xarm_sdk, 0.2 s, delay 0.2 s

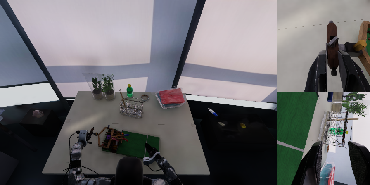R 262 -92 143, 75 61 -24, 19 14 97, 34. L 353 338 103, 85 -14 -51, -15 -99 2, 15. Camera -104 -17 1073, 69 -1 -73, 2 -100 3
right.set_servo_cartesian([262.3, -91.9, 143.5, 103.8, -0.7, 129.0])
right.set_gripper_position(348)
left.set_servo_cartesian([353.5, 338.2, 102.7, 178.0, -59.6, -7.0])
left.set_gripper_position(152)

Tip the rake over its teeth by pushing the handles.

right.set_servo_cartesian([261.8, -91.3, 143.1, 104.1, -0.6, 129.2])
right.set_gripper_position(356)
left.set_servo_cartesian([354.7, 336.1, 103.5, 178.4, -59.7, -8.4])
left.set_gripper_position(0)
